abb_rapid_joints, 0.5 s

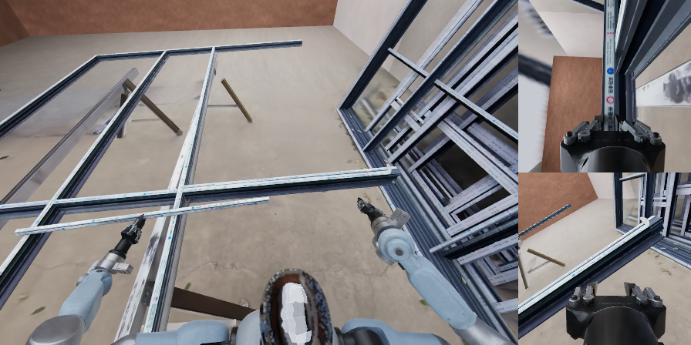R joints -86 5 88 131 145 -15 69, 495 -379 910, 89 -11 -45, -32 -86 -41, 49. L joints 43 27 32 -89 -5 -34 -51, 478 606 838, 98 -21 0, 0 -3 -100, 21. Camera -65 56 1669, 70 2 -71, 0 -100 -2
T_ROB_R: MoveAbsJ [-86.3,4.9,87.7,130.7,145.0,-15.4,69.2], vmax, fine, tool0;
T_ROB_R: g_MoveTo 49.1;
T_ROB_L: MoveAbsJ [43.4,27.5,32.4,-89.2,-4.7,-34.3,-51.3], vmax, fine, tool0;
T_ROB_L: g_MoveTo 20.8;

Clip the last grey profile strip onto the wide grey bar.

T_ROB_R: g_MoveTo 50.4;
T_ROB_L: MoveAbsJ [43.4,30.8,29.7,-90.9,-6.6,-35.7,-48.6], vmax, fine, tool0;
T_ROB_L: g_MoveTo 0.2;
